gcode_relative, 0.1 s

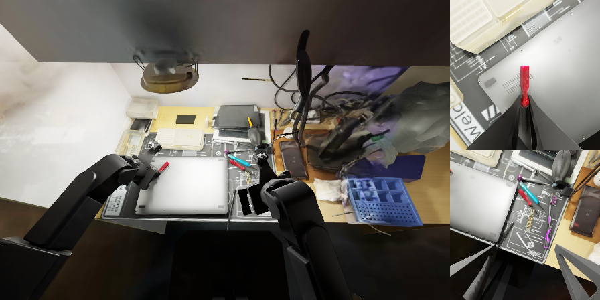R 360 -71 130, 40 15 -90, 33 -94 -1, 99. L 442 266 37, 30 -22 -93, -58 -81 0, 12. Base. Camera 219 26 594, 50 0 -87, 0 -100 1

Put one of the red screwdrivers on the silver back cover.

T1 G91 G1 X0.0 Y0.0 Z0.0 A0.0 B0.0 C0.0 S98.8
T2 G91 G1 X0.0 Y-0.8 Z-0.3 A0.0 B0.0 C0.0 S0.0
